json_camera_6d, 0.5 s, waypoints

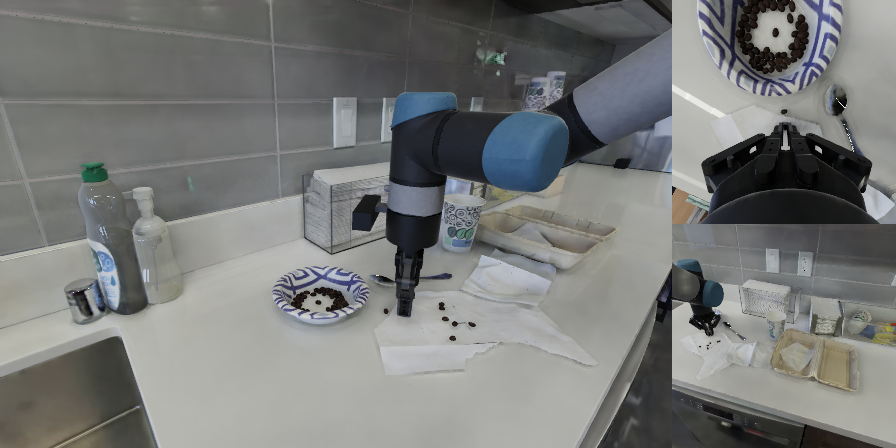R 107 122 516, -1 93 36, 27 -35 90, 7. Camera 322, 1 -93 -36
{"arm": {"position": [0.107, 0.122, 0.516], "rotation": [-0.963, -0.103, 0.249, 0.269, -0.345, 0.899], "gripper": 0.007}}

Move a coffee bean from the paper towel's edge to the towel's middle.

{"arm": {"position": [0.122, 0.099, 0.500], "rotation": [-0.963, -0.104, 0.248, 0.269, -0.346, 0.899], "gripper": 0.000}}
